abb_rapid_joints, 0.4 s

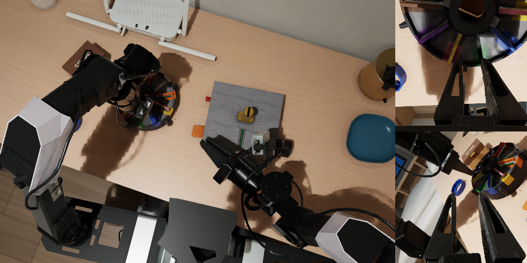R joints 57 101 -27 -71 2 44, 244 29 182, 51 85 -10, 51 -39 -77, 22. L joints -22 106 -88 59 7 -9, 310 226 103, 9 2 -100, -24 -97 -4, 20. Camera 99 21 929, 22 5 -98, 21 -98 0
T_ROB_R: MoveAbsJ [57.5,101.2,-27.4,-71.4,1.9,43.6], vmax, fine, tool0;
T_ROB_R: g_MoveTo 21.9;
T_ROB_L: MoveAbsJ [-21.9,106.1,-87.6,59.3,6.5,-8.7], vmax, fine, tool0;
T_ROB_L: g_MoveTo 19.9;

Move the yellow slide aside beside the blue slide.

T_ROB_R: g_MoveTo 22.4;
T_ROB_L: MoveAbsJ [-17.7,108.0,-89.1,61.8,3.2,11.0], vmax, fine, tool0;
T_ROB_L: g_MoveTo 20.2;
